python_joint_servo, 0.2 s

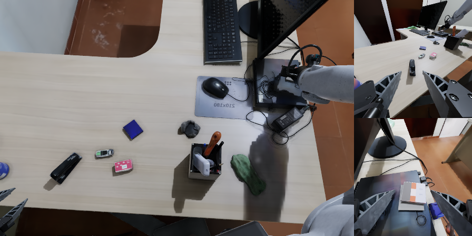R joints 7 -31 -72 -73 147 -12 -11, 454 -578 56, 55 -38 -74, -56 -83 1, 82. L joints 125 -33 -112 -77 -38 -13 -68, 312 398 126, 54 -69 -48, -79 -61 0, 49. Camera 104 10 836, 38 -13 -92, -32 -95 0
right.servo_j([0.114, -0.539, -1.264, -1.266, 2.563, -0.214, -0.198])
right.gripper.move(0.082)
left.servo_j([2.184, -0.571, -1.954, -1.348, -0.665, -0.226, -1.190])
left.gripper.move(0.049)

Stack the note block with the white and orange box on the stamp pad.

right.servo_j([0.086, -0.553, -1.253, -1.241, 2.573, -0.213, -0.183])
right.gripper.move(0.042)
left.gripper.move(0.050)
